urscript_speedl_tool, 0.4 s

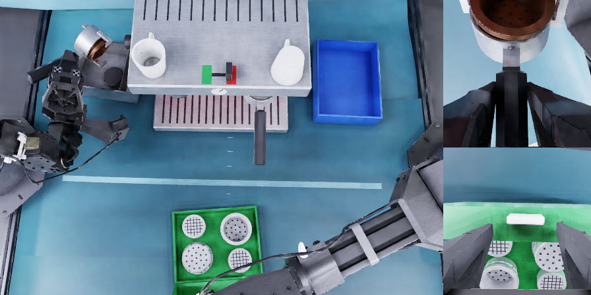R -8 638 -95, 4 99 -16, -100 3 -9, 46. L -298 680 365, -1 11 99, -39 91 -11, 20. Camera 801, -1 96 27, 100 1 0

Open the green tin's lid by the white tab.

speedl(in_tool([-0.076, -0.196, -0.099, 0.19, -0.07, 0.02]), a=5) # right
rq_move(81) # right
speedl(in_tool([0.006, 0.017, -0.048, -0.07, 0.22, -1.30]), a=5) # left
rq_move(255) # left
